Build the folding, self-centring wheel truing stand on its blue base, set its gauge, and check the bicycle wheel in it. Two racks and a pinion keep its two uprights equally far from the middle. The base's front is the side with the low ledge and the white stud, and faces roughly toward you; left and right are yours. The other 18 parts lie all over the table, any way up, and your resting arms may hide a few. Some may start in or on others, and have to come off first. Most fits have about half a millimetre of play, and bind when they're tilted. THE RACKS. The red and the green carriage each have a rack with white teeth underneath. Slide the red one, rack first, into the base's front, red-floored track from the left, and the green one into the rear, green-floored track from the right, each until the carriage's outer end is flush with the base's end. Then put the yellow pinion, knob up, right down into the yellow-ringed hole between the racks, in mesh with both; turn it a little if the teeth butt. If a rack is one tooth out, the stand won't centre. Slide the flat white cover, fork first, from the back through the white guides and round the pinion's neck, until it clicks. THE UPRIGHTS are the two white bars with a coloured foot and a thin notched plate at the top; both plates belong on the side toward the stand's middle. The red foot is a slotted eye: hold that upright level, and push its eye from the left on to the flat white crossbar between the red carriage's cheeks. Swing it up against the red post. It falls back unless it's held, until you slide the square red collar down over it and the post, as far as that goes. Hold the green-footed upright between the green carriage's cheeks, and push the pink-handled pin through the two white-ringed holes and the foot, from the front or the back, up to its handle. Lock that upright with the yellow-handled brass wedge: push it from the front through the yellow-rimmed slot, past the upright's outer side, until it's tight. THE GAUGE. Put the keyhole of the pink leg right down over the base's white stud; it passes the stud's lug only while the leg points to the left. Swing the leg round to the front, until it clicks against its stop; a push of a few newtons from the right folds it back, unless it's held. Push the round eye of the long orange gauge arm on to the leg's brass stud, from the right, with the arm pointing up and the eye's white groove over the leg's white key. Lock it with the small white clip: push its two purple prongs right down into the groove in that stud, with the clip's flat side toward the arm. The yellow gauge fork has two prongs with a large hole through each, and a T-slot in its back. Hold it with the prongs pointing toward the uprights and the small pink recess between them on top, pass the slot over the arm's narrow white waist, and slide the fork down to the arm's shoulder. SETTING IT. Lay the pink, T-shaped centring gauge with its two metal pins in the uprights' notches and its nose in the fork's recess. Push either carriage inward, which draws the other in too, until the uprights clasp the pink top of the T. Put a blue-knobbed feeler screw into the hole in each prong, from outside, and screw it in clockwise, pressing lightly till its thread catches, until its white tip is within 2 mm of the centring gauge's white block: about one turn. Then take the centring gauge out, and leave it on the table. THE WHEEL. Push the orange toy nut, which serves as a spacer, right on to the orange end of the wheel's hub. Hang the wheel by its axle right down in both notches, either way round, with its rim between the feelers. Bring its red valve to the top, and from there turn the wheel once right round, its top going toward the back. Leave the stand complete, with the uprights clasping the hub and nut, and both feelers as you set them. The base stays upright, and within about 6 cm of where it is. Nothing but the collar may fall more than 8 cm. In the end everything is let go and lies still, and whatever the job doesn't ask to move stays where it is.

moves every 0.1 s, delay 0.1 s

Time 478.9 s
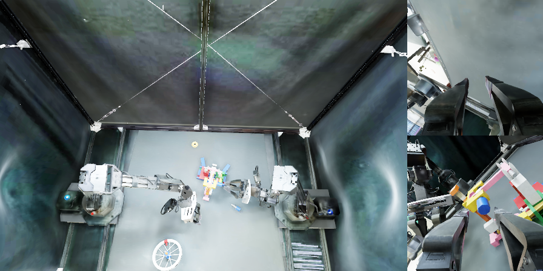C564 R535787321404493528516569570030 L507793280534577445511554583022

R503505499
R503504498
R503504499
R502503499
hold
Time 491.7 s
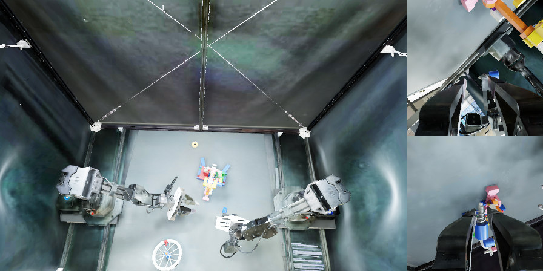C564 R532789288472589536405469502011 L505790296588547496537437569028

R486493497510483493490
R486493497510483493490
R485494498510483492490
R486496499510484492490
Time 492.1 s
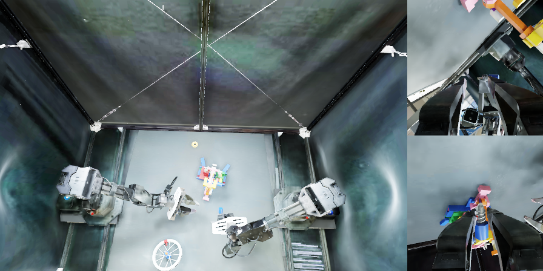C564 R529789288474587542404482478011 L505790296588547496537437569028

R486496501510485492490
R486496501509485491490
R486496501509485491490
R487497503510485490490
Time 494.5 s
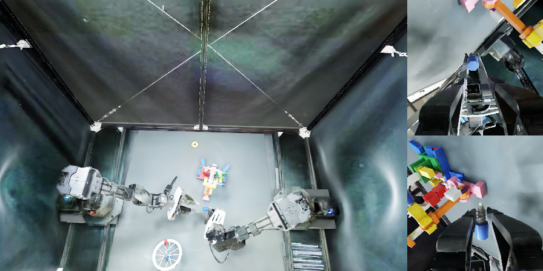C564 R519800296494572569464563431011 L505790296588547496537437569028

R496494500
R498495500
R499497500
R499497500
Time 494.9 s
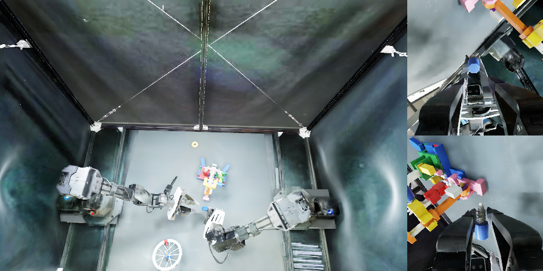C564 R518798296494572569464563431011 L505790296588547496537437569028

R499497500
hold
R500498500
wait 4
L504502499501499501500
L509504499502498501500
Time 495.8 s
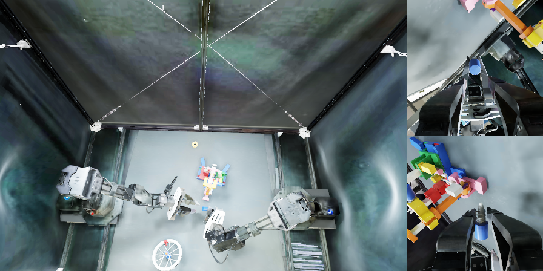C564 R518798296493572569464562431011 L505790297588548497536437569028

L513504497503499501500
L515503495503499500500
L513502493
L510501494
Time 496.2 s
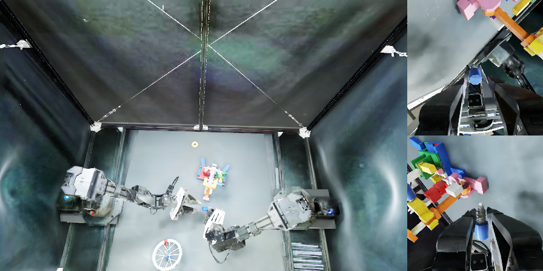C564 R518798296493572569464562431011 L509793297587550501536436568028

L509499495
L509499496
L510498496
L510499496
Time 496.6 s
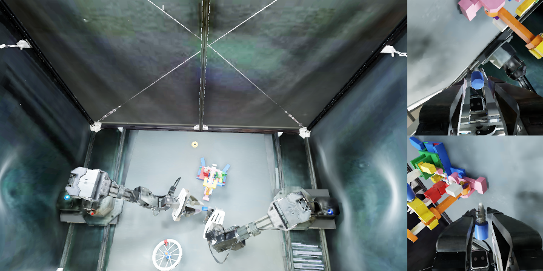C564 R518798296493572569464562431011 L511794297586550501536436568028

L510498497
L511499497
L509497497
L506496497
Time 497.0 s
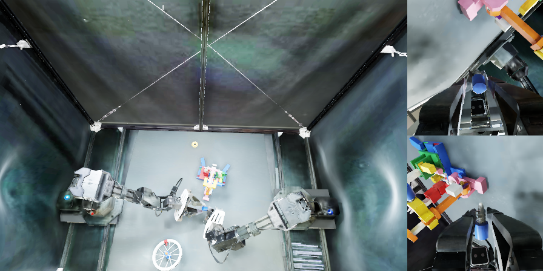C564 R518798296493572569464562431011 L513796296586550501536436568028

L504494497
L504495497
L504494498
L503495498
L503496497
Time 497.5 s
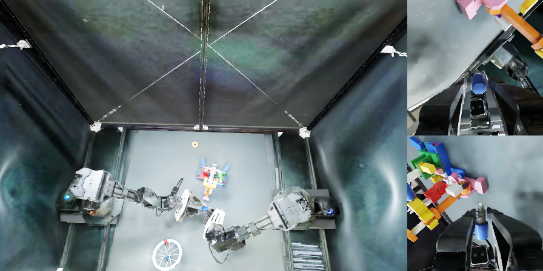C564 R518798296493572569464562431011 L513795296587550501536436568028

L502496498
L501498499
hold
hold
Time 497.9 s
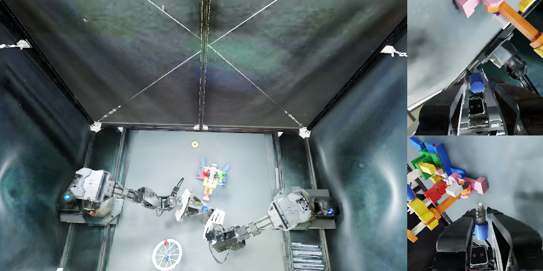C564 R518798296493572569464562431011 L514795296587549501536435567028

L500499498
hold
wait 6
L500500500500500500472
L500500500500500500472
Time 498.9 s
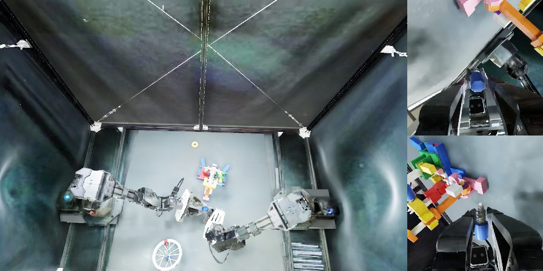C564 R518798296493572569464562431011 L514795296587549501536435568017

L500500500500500500484
L500499500500500500484
L500500501500500500484
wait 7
R499500500500500500514
R500500500500500500512
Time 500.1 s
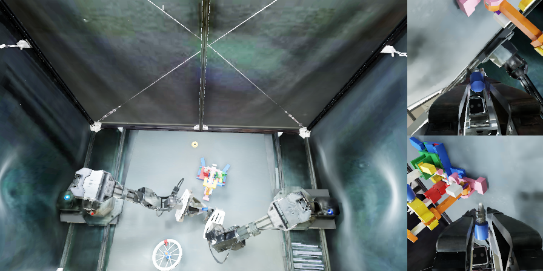C564 R518798296493572569464562431012 L514795296587549501536436568017

R500499500500500500509
hold
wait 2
R500495496
R500491492
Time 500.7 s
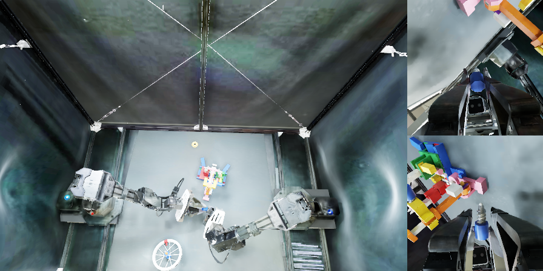C564 R518798297494572569464563431022 L514795296587549501536435567017

R500485486
R499480479
R499477475
R498476475
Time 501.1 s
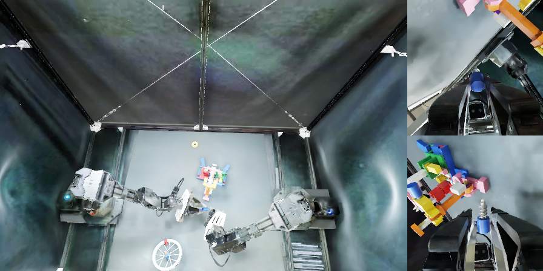C564 R519793293495572569463563432022 L514794296587549501536435568017

R498483482
R498490489
R497495494
R497496494
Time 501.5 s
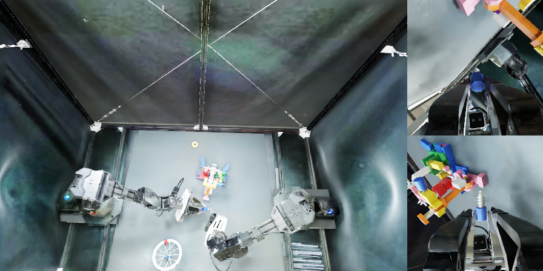C564 R519790289495572569463563432022 L514794296587549501536435568017

R498497496
R499498498
hold
hold
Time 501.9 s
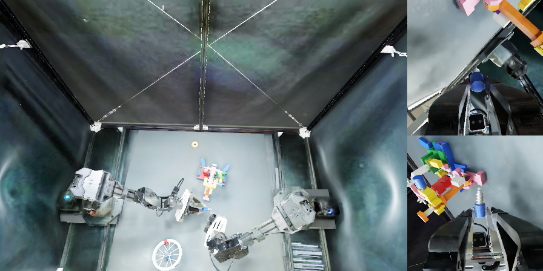C564 R519789288494572569463563431022 L514794296587549501536435568017

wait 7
L490494508499503495490
L480489516498506490490
L476487529498507487490
L476489536499507487490
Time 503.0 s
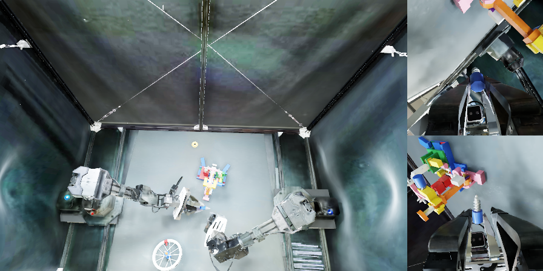C564 R519789288494572569463562431022 L510791300592540494533434567017

L482493529499506490490
L483493528499506490490
L482494529498507490490
L482496531498506491490
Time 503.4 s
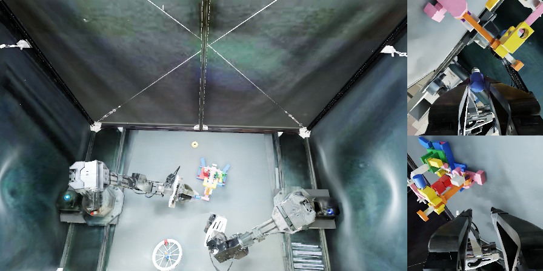C564 R519789288494572569463562431022 L504785310596525487528430566017

L485501533497505492490
L489504529497506493490
L492504527497505493490
L496502523498504493490
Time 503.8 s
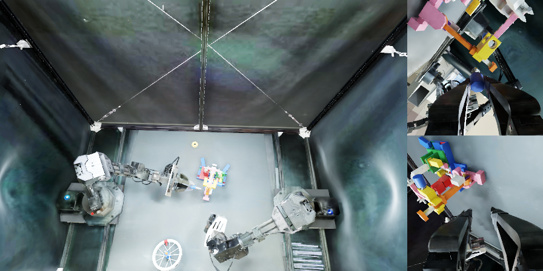C564 R519789288494572569463562431022 L500784321597515480524428566017

L500504519498503495490
L502506516497502496490
L503507514498502497490
L503505510
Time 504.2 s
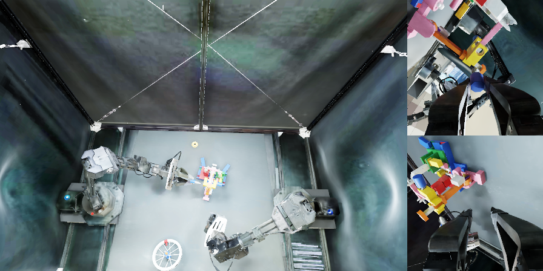C564 R519789288494572569463562431022 L500784326597508475523428565017

L503506509498500499490
L505506508
L505506510498500499490
L506506510498500498490
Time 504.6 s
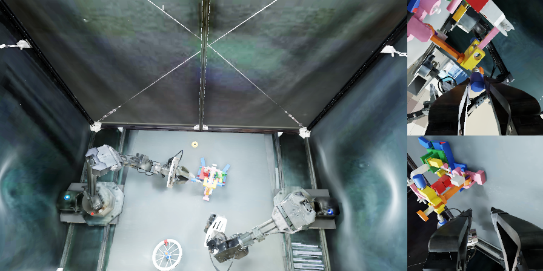C564 R519789288494572569463562431022 L502784327596506474522428565017

L505506509
L503506508
L501505505
L500504504
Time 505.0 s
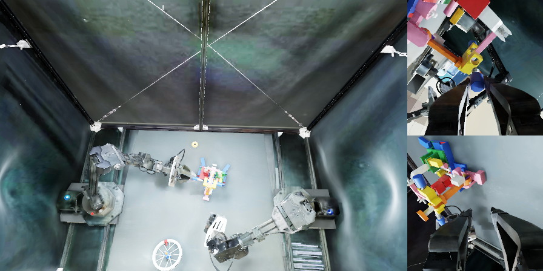C564 R519789288494572569463562431022 L503785329596504473522428566017

L500504504
L500505504
L500504505
L500503504
L500502502
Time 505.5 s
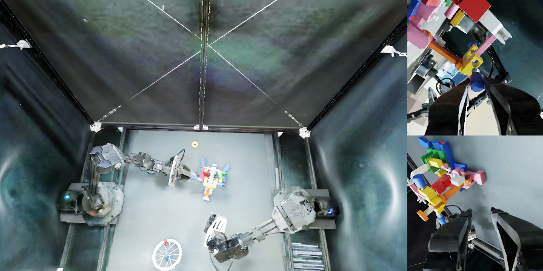C564 R519789288494572569463562431022 L503786330596505474521428566017

hold
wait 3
L503500499
L505501498
L506500499
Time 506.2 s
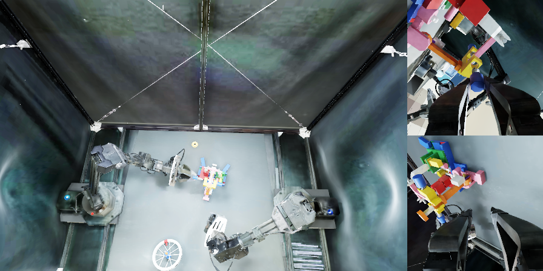C564 R519789288494572569463562431022 L503786331597504475520429567017

L507502497
L508501494
L507502493501501500490
L504502493
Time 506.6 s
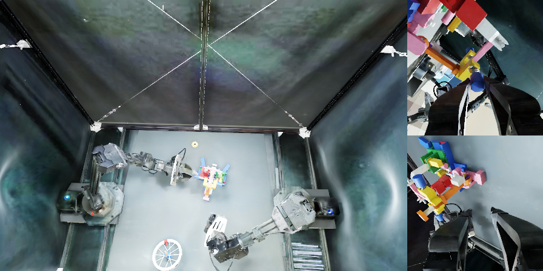C564 R519789288494572569463562431022 L505786331597504476520429567017

L502501495
L501501496
L501500495
L501500496
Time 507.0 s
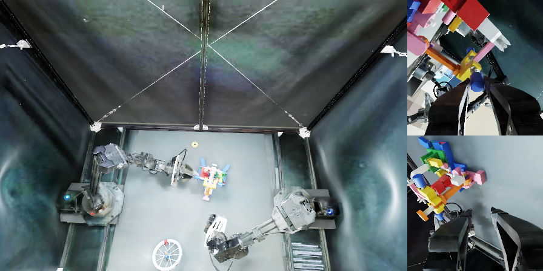C564 R519789288494572569463562431022 L506786330597504475520429567017

L501501497
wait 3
L500500499
L501500499499500499490
L502499499
L502499499
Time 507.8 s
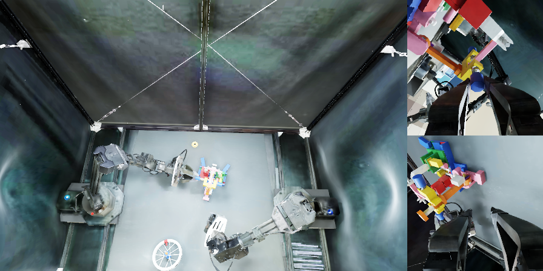C564 R519789288494572569463562431022 L506787329597504475520428567017

L502499500
L502500499
L503500499
L503500499
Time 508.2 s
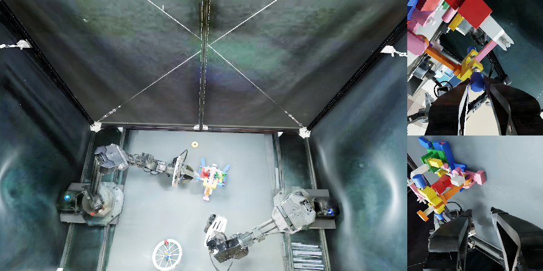C564 R519789288494572569463562431022 L507786329597503475520428567017

L504501499
L504501499
L502501499
hold
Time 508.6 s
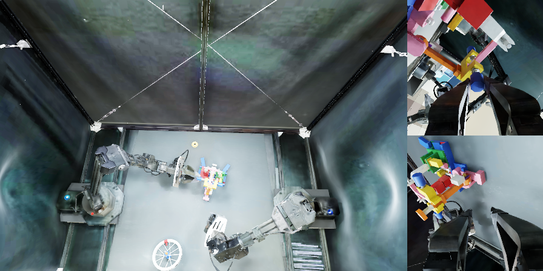C564 R519789288494572569463562431022 L508786329597503474520428567017

hold
hold
L501500500500500501490
L503499500
L503498498501500501490
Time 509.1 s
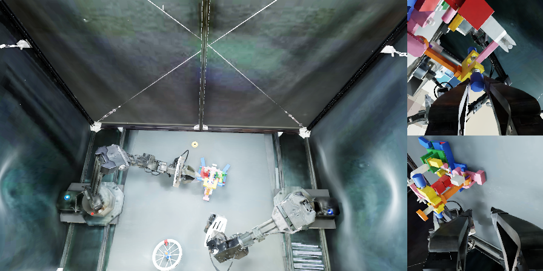C564 R519789288494572569463562431022 L508787329597504475520428566017

L503498497501500501490
L502497499
L502496498
L501497499
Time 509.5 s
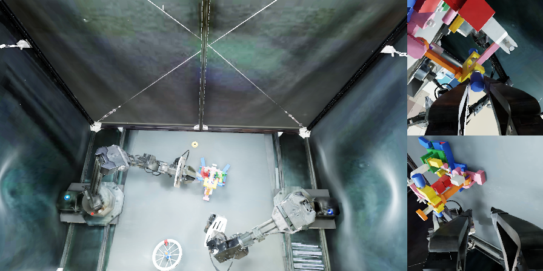C564 R519789288494572569463562431022 L509787329597505475521428566017

L500496499
L500497499
L500497499
L500498498
L500496499
